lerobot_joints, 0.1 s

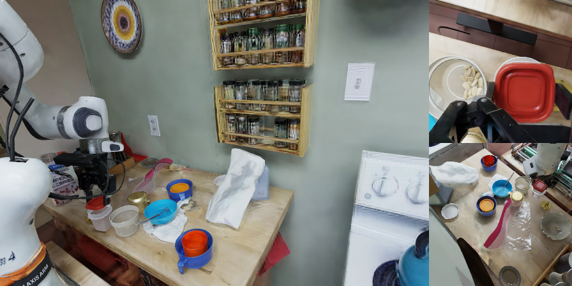R joints 41 -18 -21 -163 -6 131 12, 256 112 104, -26 -7 -96, -24 97 0, 69. Camera -69 -608 546, 77 53 -37, 54 -84 -8
{"j1.pos": 41.2, "j2.pos": -18.3, "j3.pos": -20.7, "j4.pos": -163.3, "j5.pos": -6.3, "j6.pos": 131.1, "j7.pos": 12.4, "grip.pos": 79}

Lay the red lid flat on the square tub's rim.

{"j1.pos": 41.1, "j2.pos": -19.2, "j3.pos": -20.4, "j4.pos": -165.5, "j5.pos": -7.2, "j6.pos": 133.9, "j7.pos": 13.3, "grip.pos": 34}
